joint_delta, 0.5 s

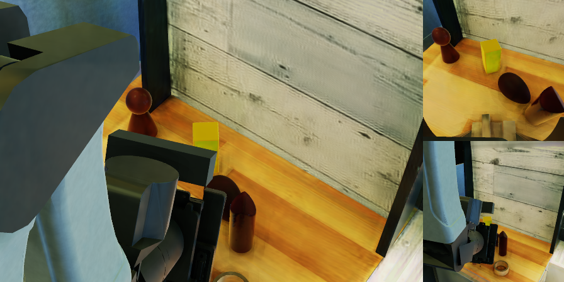R joints 18 108 14 59 -3 -2, 303 107 15, 76 31 -57, 37 -93 0, 54. Camera 28 -160 627, 51 41 -76, 62 -78 0

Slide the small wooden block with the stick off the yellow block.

R500500505494501499496
